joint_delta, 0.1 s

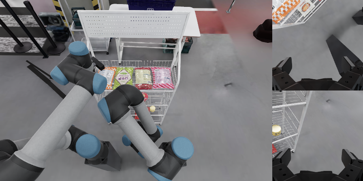R joints -135 -25 149 -204 -142 78, 214 -121 -132, 49 -63 -61, -58 -75 31, 85. L joints -205 -118 117 -88 -89 18, 323 255 313, -1 2 -100, -68 -73 -1, 85. Camera -150 -9 1033, 53 1 -85, 2 -100 0

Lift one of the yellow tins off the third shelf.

R486530458481510469500
